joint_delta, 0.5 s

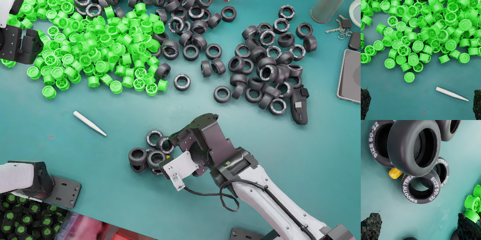R joints 49 81 42 -18 -16 -93, 189 -23 75, 15 59 -80, 50 65 58, 70. L joints 12 77 98 -84 6 11, 273 354 299, 46 0 -89, 0 -100 0, 94. Camera 9 -75 936, 28 8 -96, 27 -96 0

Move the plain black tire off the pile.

R515514501514490504499
